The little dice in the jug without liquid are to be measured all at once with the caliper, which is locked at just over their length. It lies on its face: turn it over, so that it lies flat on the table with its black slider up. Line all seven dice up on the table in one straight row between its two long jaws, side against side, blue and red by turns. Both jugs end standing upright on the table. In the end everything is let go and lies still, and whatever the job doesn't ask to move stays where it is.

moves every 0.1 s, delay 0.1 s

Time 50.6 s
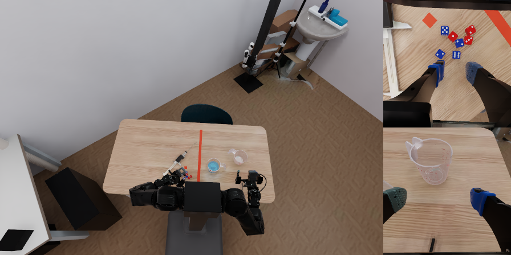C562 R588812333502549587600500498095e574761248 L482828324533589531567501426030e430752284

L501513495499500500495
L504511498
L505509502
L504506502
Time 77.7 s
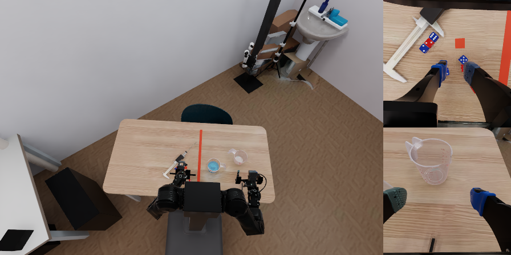C562 R589812333502549587600500498095e574761248 L487825335499588547600502497027e454770268

L511505493499492498500
L507508494499495498500
L503509495499497499500
L502508497499497499500e516501493
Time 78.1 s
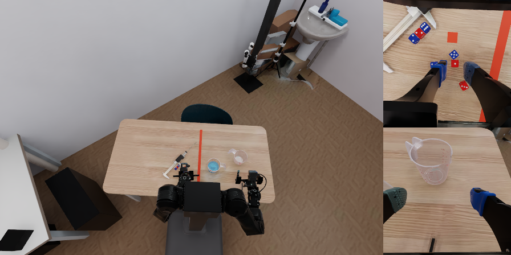C562 R589812333502549587600500498095e574761248 L490827333498589546600501504027e462772265

L502508497499497500500e518502493
L504508495498496499500
L504505496
L501502498
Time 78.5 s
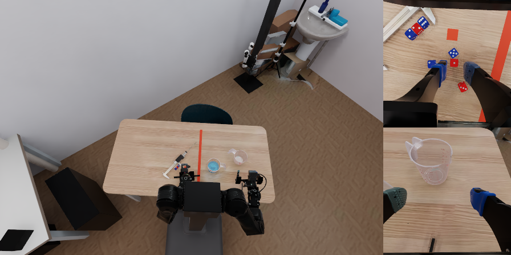C562 R589812333502549587600500498095e574761248 L491829332496589545600500507027e466772263

hold
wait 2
L499505499
L499510499
L499512499
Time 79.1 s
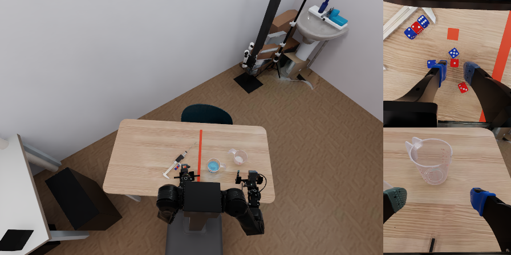C562 R589812333502549587600500498095e574761248 L490831332496589545600501508027e467772263

L499512500
L499506502
L500501502
L501499502
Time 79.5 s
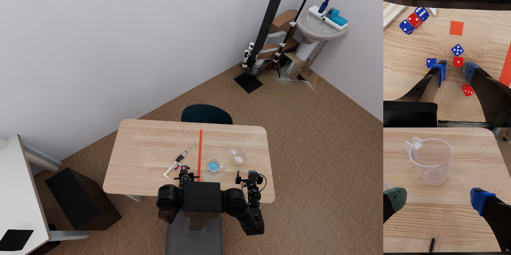C562 R589812333502549587600500498095e574761248 L490834332496590544600501508027e467772264

hold
L501499501501500500481
L501499501501500500481
L500500500500500500491
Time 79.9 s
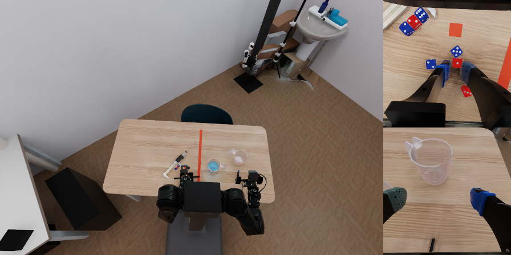C562 R589812333502549587600500498095e574761248 L490834332496589545600501508016e467772264

hold
hold
hold
L500493500500500500505
L500485500
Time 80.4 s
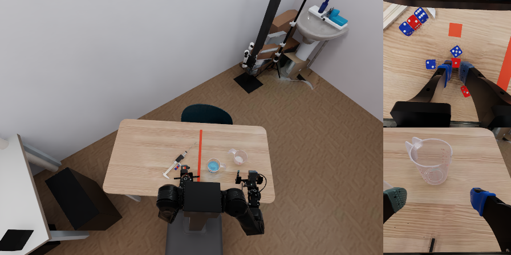C562 R589812333502549587600500498095e574761248 L491833332496589545600500508013e466772264

L496478501501504500500
L491478499500508500500
L481487499500513501500
L476496500500517501500e473492497
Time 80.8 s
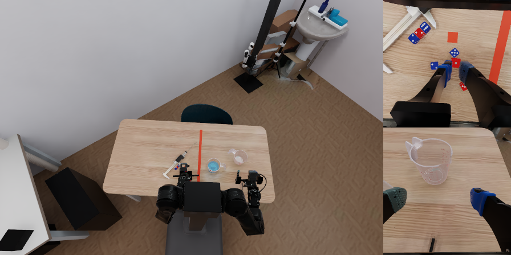C562 R589812333502549587600500498095e574761248 L489825334503589546600498496013e461771263

L470501499500518502500e472491499
L471501499500518502500
L470502499500518502500
L470502501500518502500
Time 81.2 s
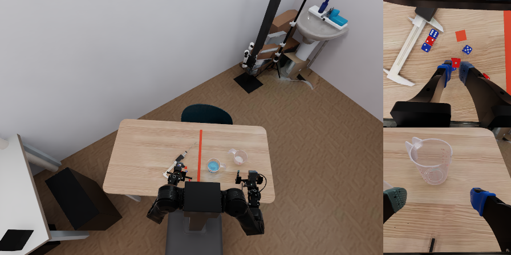C562 R589812333502549587600500498095e574761248 L480826333516589543595498468013e450767264

L469502501500518503500
L469500503501518503500
L470501504501518502500
L472502505501516502500
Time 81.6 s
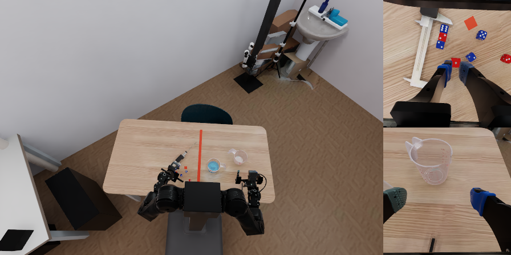C562 R589812333502549587600500498095e574761248 L470827333527589537582498443013e441763267

L481501504500509502500
L491505506500505502500
L498509507500505500500
L500507506500504500500
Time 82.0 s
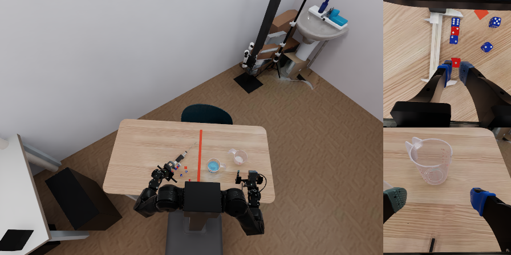C562 R589812333502549587600500498095e574761248 L465829335529590533575500434013e438761271

L502505507
L504505506
L505506504
L505506504
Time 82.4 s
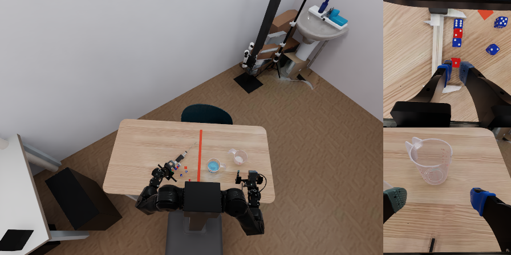C562 R589812333502549587600500498095e574761248 L465831337529590533575500433013e439762274

L504506504e500500508
L504506504e499500508
L502503504
L499501503
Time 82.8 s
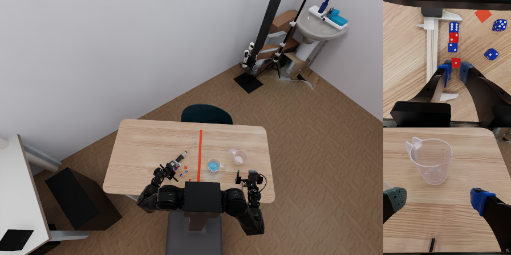C562 R589812333502549587600500498095e574761248 L467833337530590533574500433013e440763276

hold
hold
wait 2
L502501503
L503503505
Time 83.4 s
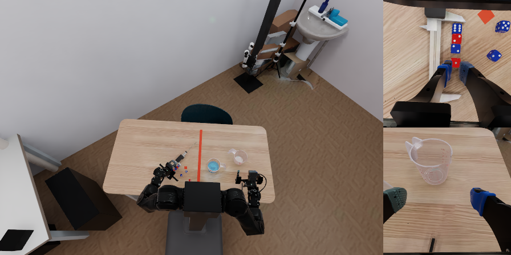C562 R589812333502549587600500498095e574761248 L467833338530590533574500433013e440763277

L503502505
L502500502
L501500500501500500514
L501500500500500500509
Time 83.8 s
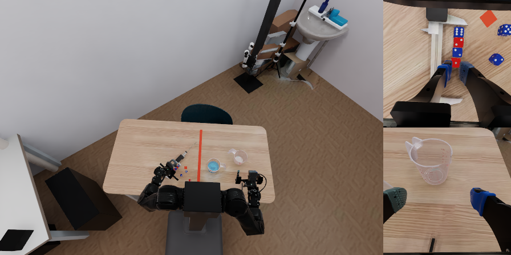C562 R589812333502549587600500498095e574761248 L468834339530589533575500433015e441764278

hold
hold
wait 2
L500493499
L500485499
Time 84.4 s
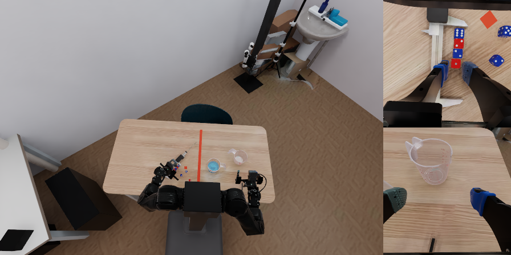C562 R589812333502549587600500498095e574761248 L469833340530589533574500433022e441763277

L510479499501501500500
L517476498500502501500
L529484497500504500506
L530494498501503500506
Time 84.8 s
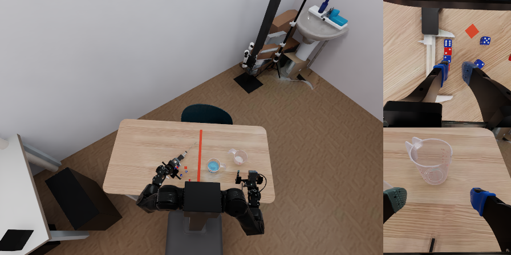C562 R589812333502549587600500498095e574761248 L474825339530589534573501432023e440763276

L529500497500503499500
L525499499500503499500
L518498501
L514501501
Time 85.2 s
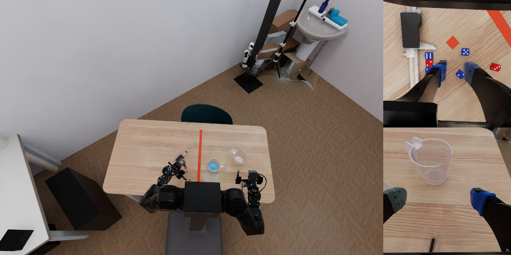C562 R589812333502549587600500498095e574761248 L483825338531589532571500430027e443765276

L510505501
L507506500500501500500
L505506501
L505505502
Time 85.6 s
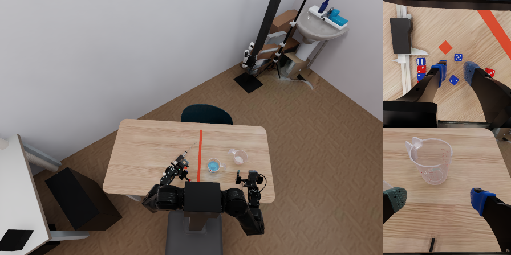C562 R589812333502549587600500498095e574761248 L487827337531590531570500429027e446767277

L506505501
L505505501500501500500
L504503501
L501501502
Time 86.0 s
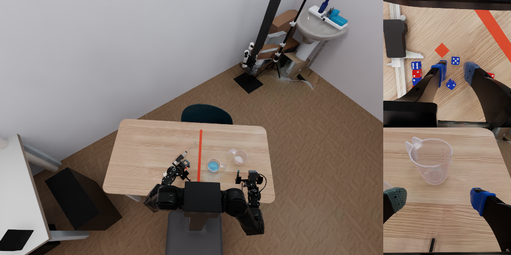C562 R589812333502549587600500498095e574761248 L489829337531590531570500428027e447768278

hold
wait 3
L501505500
L501510499
L501512499
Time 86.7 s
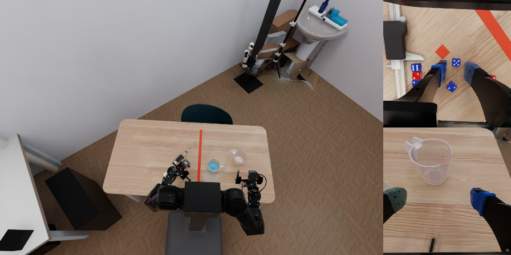C562 R589812333502549587600500498095e574761248 L489831338532589532570501428027e448768278

L501512500
L501507500
L501502500
hold
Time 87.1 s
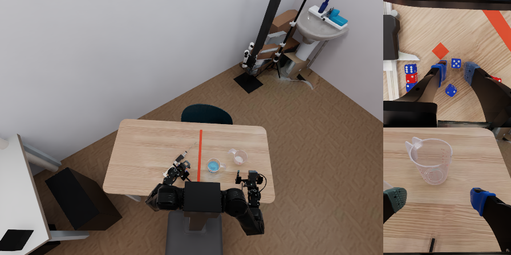C562 R589812333502549587600500498095e574761248 L489834337531590531570501428027e449769279

hold
L500500500500501500481
L500500499500501500481
L499500500500500500490
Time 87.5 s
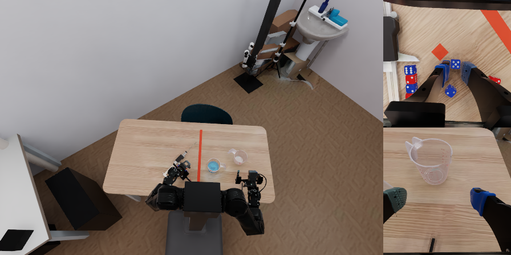C562 R589812333502549587600500498095e574761248 L490834337532590531569500428016e449769279

hold
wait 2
L500493500500500500505
L500485500
L491478498
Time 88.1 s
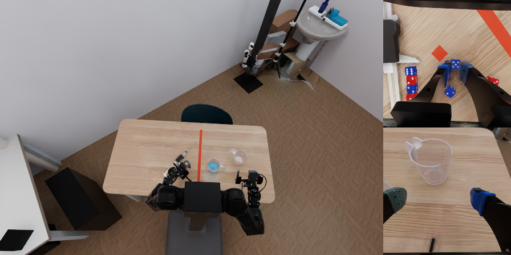C562 R589812333502549587600500498095e574761248 L491831338533589532569500427013e448768278

L480477494500498500500
L468488491
L463499489499498501500
L459504487499497501500
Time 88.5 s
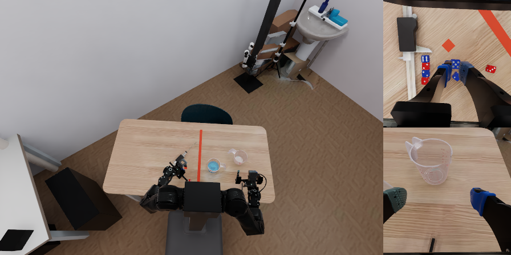C562 R589812333502549587600500498095e574761248 L481825336533589533570500429013e442764275

L474504491499497501500
L473505490498497502500
L473502491
L467503491499497502500
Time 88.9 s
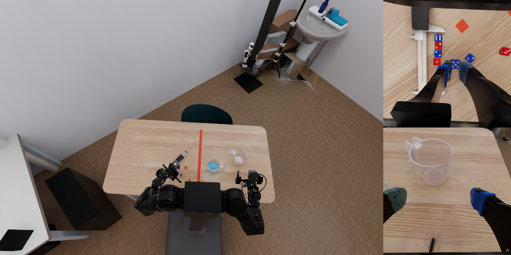C562 R589812333502549587600500498095e574761248 L470826334532589534573500431013e437760272

L474503492
L485509497
L492512501
L497509504
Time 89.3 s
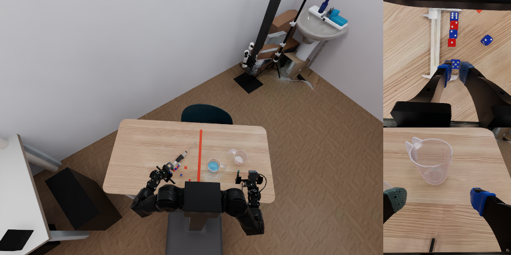C562 R589812333502549587600500498095e574761248 L463828332530589533574501433013e435758271

L503506505
L504506505
L505506505
L505505505
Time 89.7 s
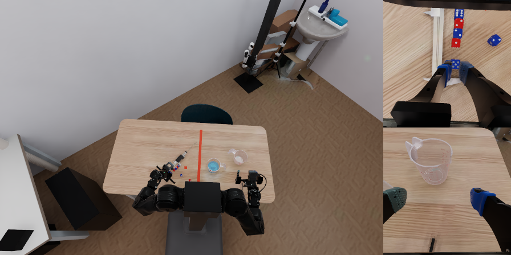C562 R589812333502549587600500498095e574761248 L463831334529590533574501433013e437760273

L505505505
L505505504
L504503503
L502501502
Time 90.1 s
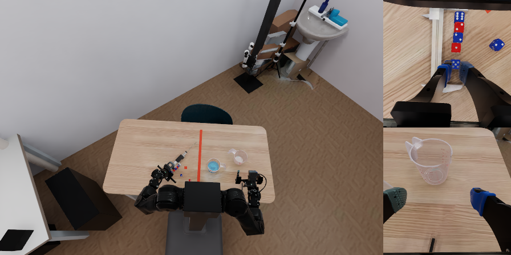C562 R589812333502549587600500498095e574761248 L464833335529589534574501433013e438761275

Le497497503
Le497497503
hold
L498499501
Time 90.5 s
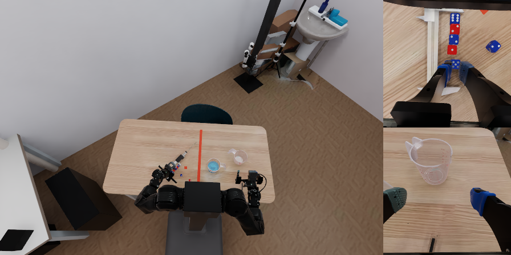C562 R589812333502549587600500498095e574761248 L466834335531589533574500432013e438761275

hold
hold
hold
hold
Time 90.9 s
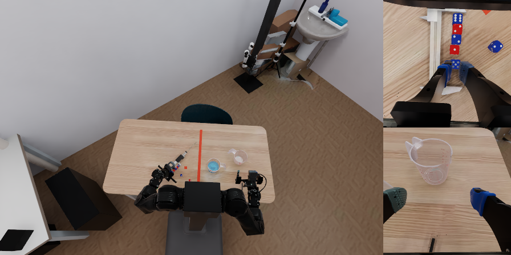C562 R589812333502549587600500498095e574761248 L465833335530589533574500433013e438761275

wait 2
L501501502
L502502504
L503502506
L505502506
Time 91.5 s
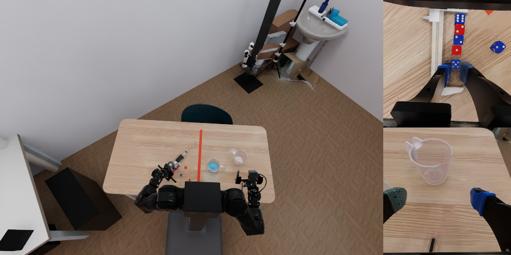C562 R589812333502549587600500498095e574761248 L465834336530589534574501433013e438761276

L504502503
L502501501
L501501500499500500514
L501501500499500500509
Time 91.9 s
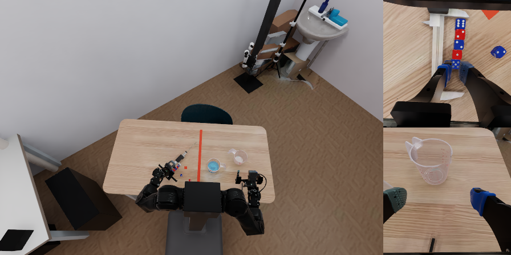C562 R589812333502549587600500498095e574761248 L466834338530589534574501433017e439762277

hold
hold
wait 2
L500492500
L500485500
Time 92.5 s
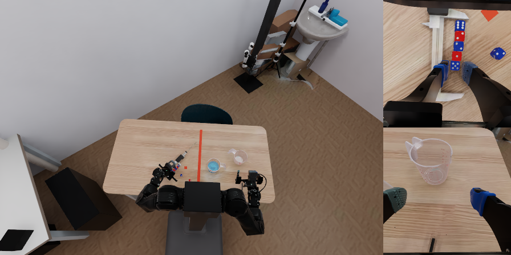C562 R589812333502549587600500498095e574761248 L467833337530589533574500433022e438761277

L509477496501502500500
L516476489501504501500
L527485483500506500506
L530495481499507500506
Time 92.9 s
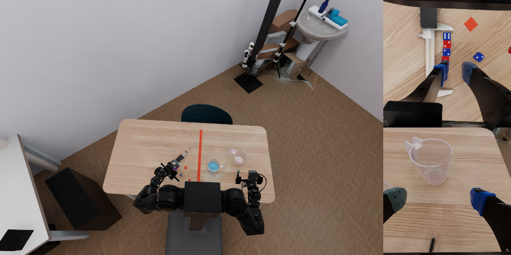C562 R589812333502549587600500498095e574761248 L472825336532589533572501430023e437760275

L533500480499508500500
L525500486500505499500
L525500486500505499500
L525500486499506500500
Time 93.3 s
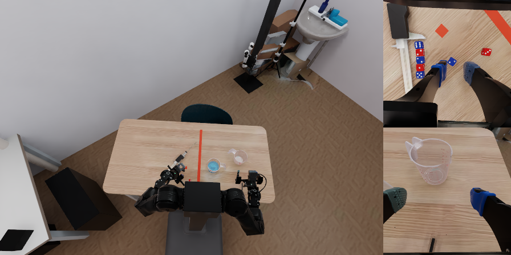C562 R589812333502549587600500498095e574761248 L482825330533589531565502424027e439762272

L528499485499506499500
L523498489500504499500
L518499491500503499500
L512503493
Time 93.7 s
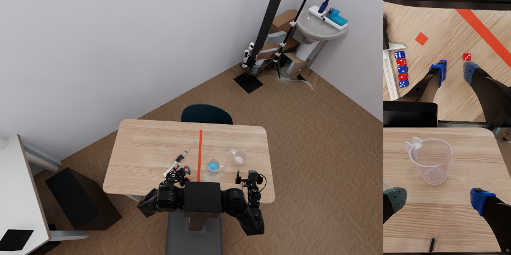C562 R589812333502549587600500498095e574761248 L491825325536589528559501420027e441763272

L508506494500502500500
L507507495
L505507496
L505505497500501499500
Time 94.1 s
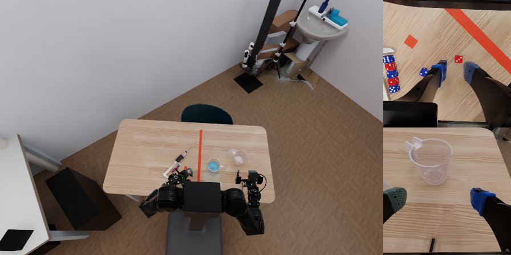C562 R589812333502549587600500498095e574761248 L494827323536589526558501418027e443765271

L505505497
L505506497
L504504498
L502501500
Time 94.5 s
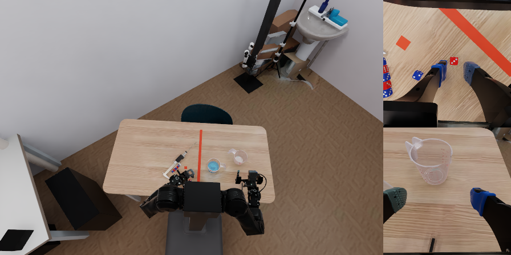C562 R589812333502549587600500498095e574761248 L496829321537589525557500418027e444765271

hold
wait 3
L500505501
L499510501
L499513501
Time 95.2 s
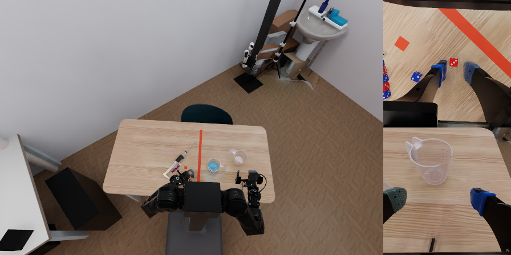C562 R589812333502549587600500498095e574761248 L496831322537589526557500418027e445766272

L500513502
L501507501
L501502500
hold
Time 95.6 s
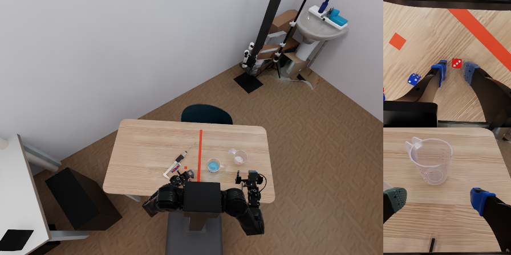C562 R589812333502549587600500498095e574761248 L495834322537589526558500418027e446767272

hold
L501500500500501500481
L501500500500501500481
L500500500500500500491
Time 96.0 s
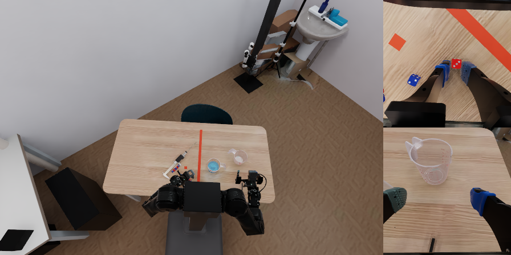C562 R589812333502549587600500498095e574761248 L496834322537589526557500418013e446767272

hold
hold
hold
L500493500500500500505
L500485500
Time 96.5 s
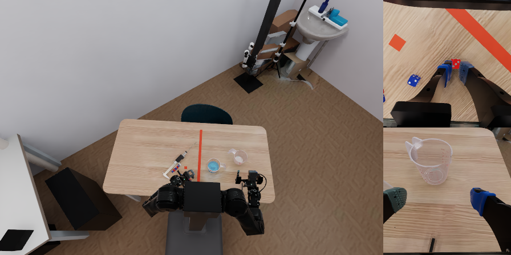C562 R589812333502549587600500498095e574761248 L496833322537589526557500418013e445766272

L492478502500499500500
L481477501499497501500
L469487503500495501500
L463497503500494501500
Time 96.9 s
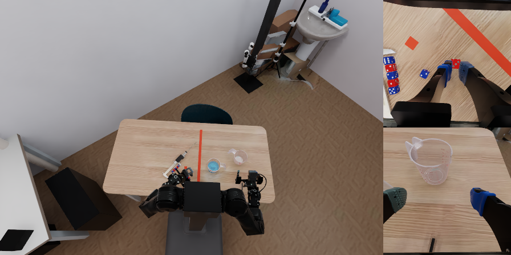C562 R589812333502549587600500498095e574761248 L491825324537589528560500420013e441763271

L460503503499494502500
L461503503499494501500
L460502503499493501500
L460503503499493502500
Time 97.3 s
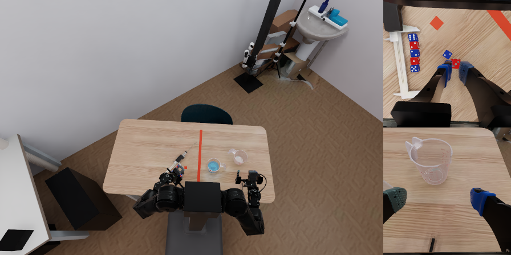C562 R589812333502549587600500498095e574761248 L478826326535589531566500425013e436759270

L461503504499494501500
L465503503499495501500
L468502504500495502500
L479501502500496501500
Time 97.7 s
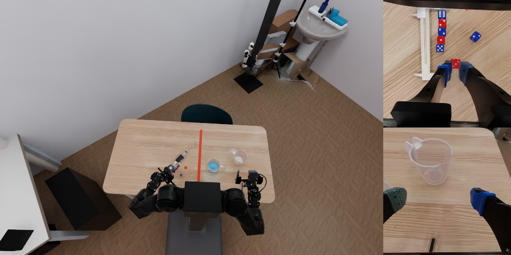C562 R589812333502549587600500498095e574761248 L463827329531589533572501431013e433755270

L489506504
L496510505
L499509507500499499500
L503506507
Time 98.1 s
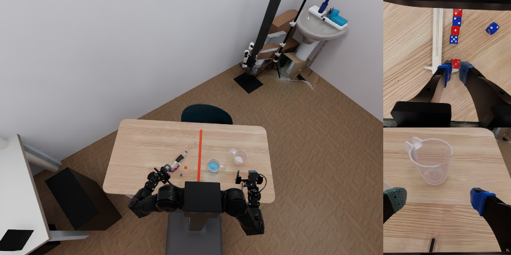C562 R589812333502549587600500498095e574761248 L460830330530590533574500433013e433756271

L504505507
L505505506
L505505505
L504505505
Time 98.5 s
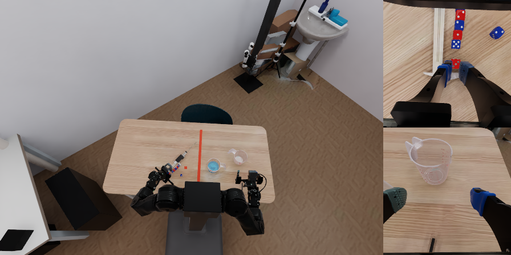C562 R589812333502549587600500498095e574761248 L461832332530590533574500433013e435758273

L504505505
L503502504
L503500502
hold
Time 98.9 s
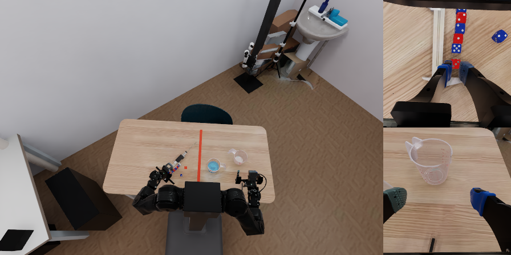C562 R589812333502549587600500498095e574761248 L462833333530589533574500433013e436759274

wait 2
L502501502
L503502503
L503503503
L503503503
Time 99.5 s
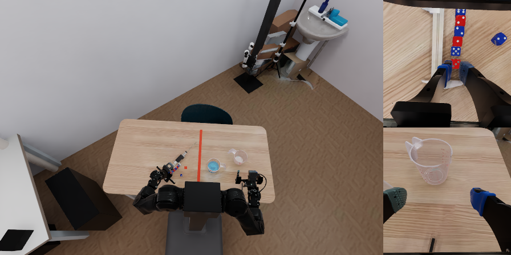C562 R589812333502549587600500498095e574761248 L463834334530589534574500433013e437760275

L502502502
hold
L500501499499500501514
L500501499499500501509
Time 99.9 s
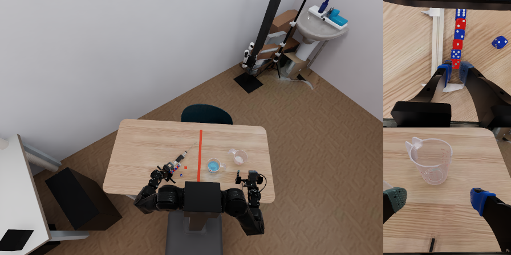C562 R589812333502549587600500498095e574761248 L463834335530589534574500433017e437760275

hold
hold
hold
hold
L500492501
